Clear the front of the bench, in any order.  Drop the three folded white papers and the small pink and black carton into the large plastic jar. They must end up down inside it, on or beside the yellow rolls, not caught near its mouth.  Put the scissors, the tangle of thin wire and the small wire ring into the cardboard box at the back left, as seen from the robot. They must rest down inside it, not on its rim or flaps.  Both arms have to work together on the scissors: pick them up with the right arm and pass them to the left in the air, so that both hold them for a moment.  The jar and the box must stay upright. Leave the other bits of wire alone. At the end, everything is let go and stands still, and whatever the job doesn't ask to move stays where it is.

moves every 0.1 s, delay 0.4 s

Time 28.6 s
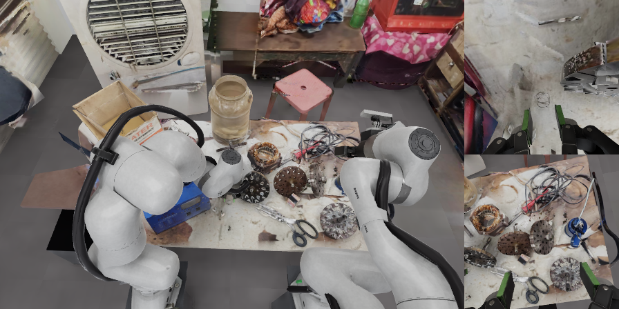C556 R602693377501587550600503493088e580653227 L502787377500600500600500496035e450633325

L500508501
L501506501
L501506501
L501506500
L500505500
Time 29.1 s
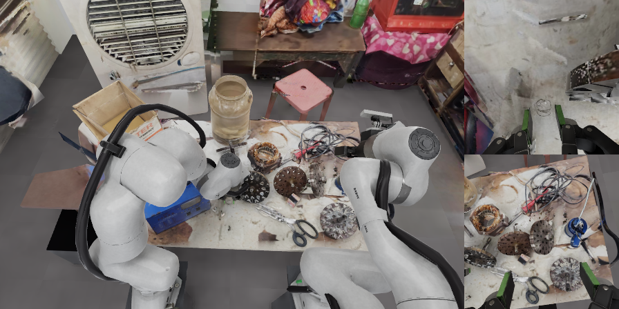C556 R602693377501587550600503493088e580653227 L502790377501600501600499496035e451635329

L500502501
hold
hold
hold
hold
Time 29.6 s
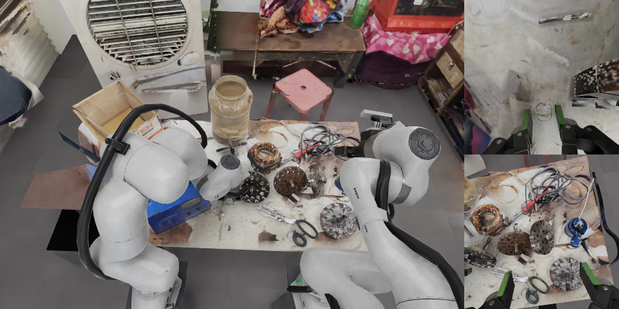C556 R602693377501587550600503493088e580653227 L502793377501600501600499496035e452636331

L500501500500500500464
L500501500500500500464
L500501500500500500466
L501501501500500500476
L500501500500500500480
L500501500500500500480
L500501499500500500480
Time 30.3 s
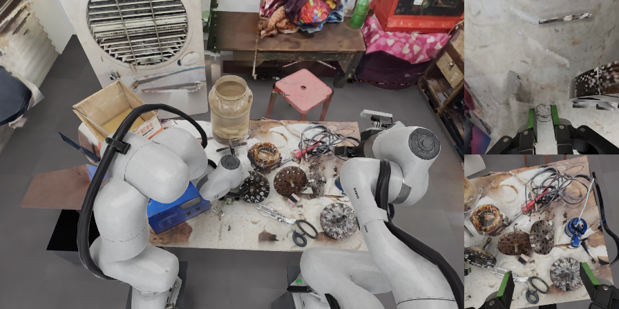C556 R602693377501587550600503493088e580653227 L502793377501600501600499496020e452636332

L500501499
L500488499
L499476499
L495454505500498501490
L490444509500495502490
L486442513500495501490
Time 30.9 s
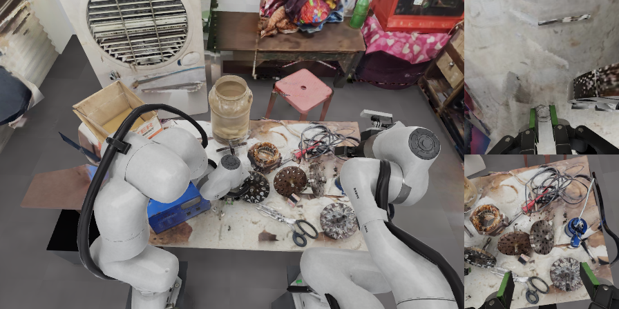C556 R602693377501587550600503493088e580653227 L503792377501600501600499496020e451634328

L483446514500497501490
L479449517500497500490
L477448518500495501490
L471453520500495501490
L467458522500495501490
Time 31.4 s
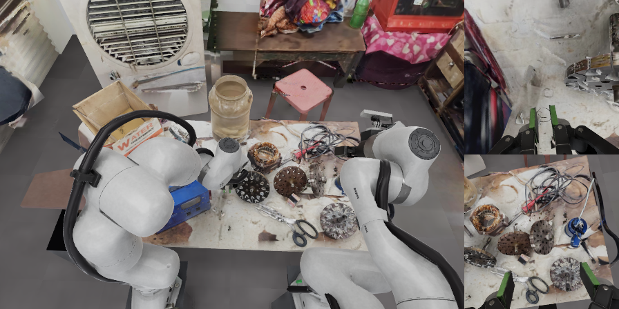C556 R602693377501587550600503493088e580653227 L497766383499600503600501503020e445627309

L468471521500496500490
L472479516500497500490
L476484513500497501490
L473485516500497501490
L471486517500497501490
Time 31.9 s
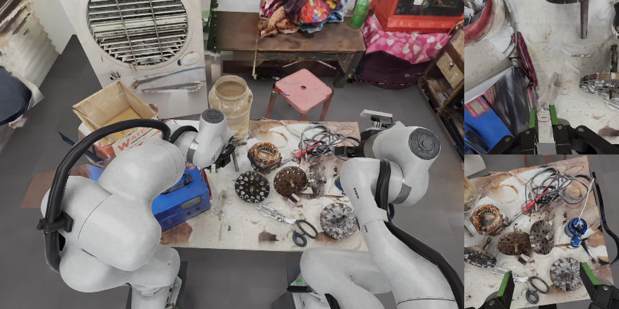C556 R602693377501587550600503493088e580653227 L482744394497600504599502513020e441625295

L470488517501497501490
L471490516501497501490
L471491516500497501490
L470493516500498501490
L470494518500498501490
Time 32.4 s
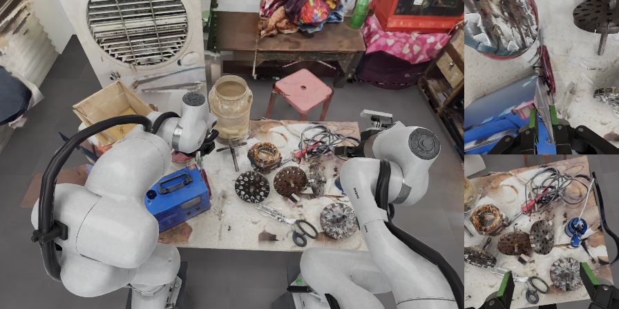C556 R602693377501587550600503493088e580653227 L467737403496600505598503519020e439625294

L471494517500497500490
L470493517500497500490
L470493517500497501490
L470494517500497501490
L471494517500497501490
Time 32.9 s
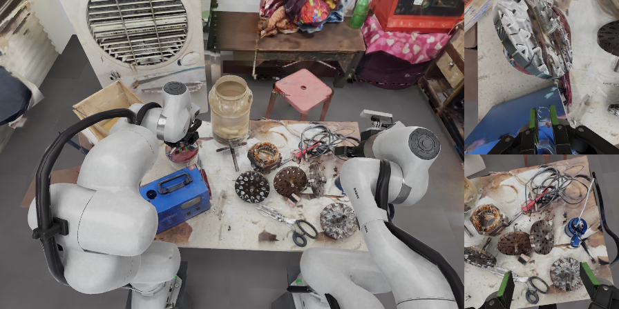C556 R602693377501587550600503493088e580653227 L451733411494600505597504525020e438625297

L470494517501497500490
L471493517501498501490
L471493517500498501490
L471494518500497501490
L470493518500497500490
